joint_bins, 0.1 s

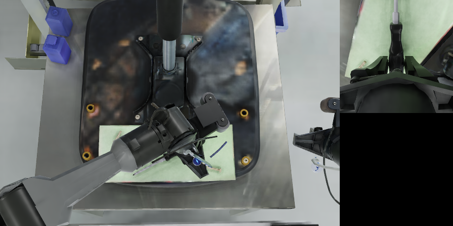R joints -6 55 -42 1 54 -1, 225 -321 127, 48 -6 -87, 12 99 0, 23. L joints -57 104 -86 -1 65 7, 216 -42 89, 10 -18 -98, 90 44 1, 25. Camera 27 3 919, 30 0 -95, -2 -100 0

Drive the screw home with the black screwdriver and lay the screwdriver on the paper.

128 128 128 128 128 128 70 128 130 128 128 127 128 0
